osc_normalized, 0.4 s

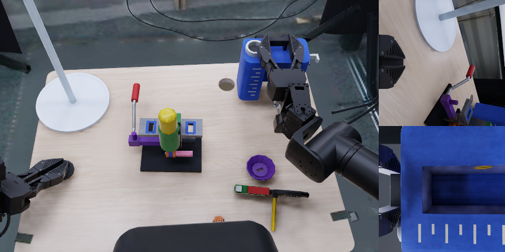R 708 -263 210, 100 -5 1, 5 100 0, 51. L 465 302 39, 69 -52 -51, -61 -80 0, 12. Camera 19 0 906, 54 -3 -84, -5 -100 0

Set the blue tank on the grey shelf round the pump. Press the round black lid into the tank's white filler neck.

[0.003, -0.004, 0.021, 0.006, -0.008, -0.001, 0.79, 0.004, 0.001, 0.016, -0.005, -0.003, 0.003, 1.00]
